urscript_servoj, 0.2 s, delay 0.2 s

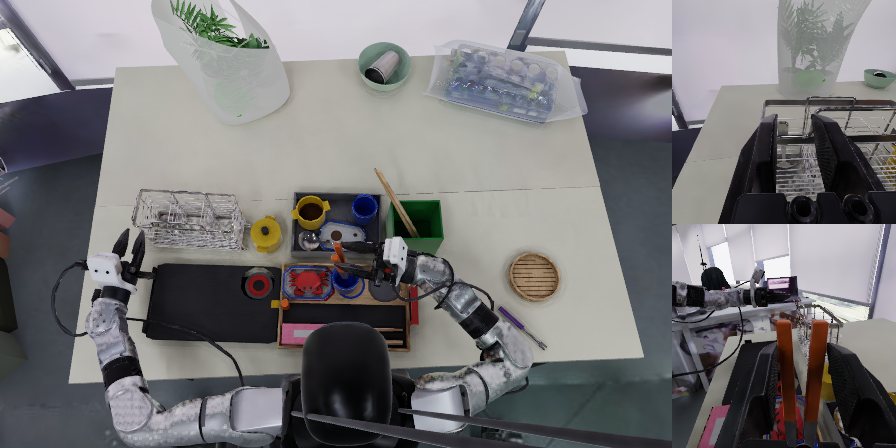R joints -34 -56 28 -21 67 5 34, 264 -3 216, 23 97 9, 97 -23 -4, 32. L joints 6 82 1 24 -89 -16 -36, 326 389 190, 99 -15 -6, -15 -99 3, 23. Camera -26 20 1103, 37 -1 -93, -3 -100 0
servoj([-0.6012, -0.9737, 0.4850, -0.3663, 1.1677, 0.0827, 0.6009]) # right
rq_move(157) # right
servoj([0.1075, 1.4278, 0.0101, 0.4260, -1.5570, -0.2769, -0.6254]) # left
rq_move(183) # left

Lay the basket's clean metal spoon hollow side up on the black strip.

servoj([-0.5522, -0.8820, 0.5529, -0.2059, 1.0394, -0.0323, 0.7382]) # right
rq_move(255) # right
servoj([-0.2836, 1.3314, -0.2064, 0.6612, -1.4281, -0.1461, -0.6787]) # left
rq_move(188) # left
